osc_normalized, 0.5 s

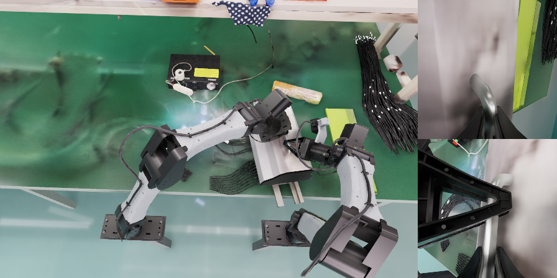R 262 -239 163, 54 67 -52, 22 -70 -68, 12. L 308 -228 164, 24 -65 -73, 11 -72 68, 9. Camera -100 9 865, 47 2 -89, 4 -100 0

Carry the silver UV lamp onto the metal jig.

[0.065, -0.006, -0.071, -0.049, -0.063, -0.003, 1.00, 0.057, -0.006, -0.069, -0.051, -0.059, -0.013, 1.00]
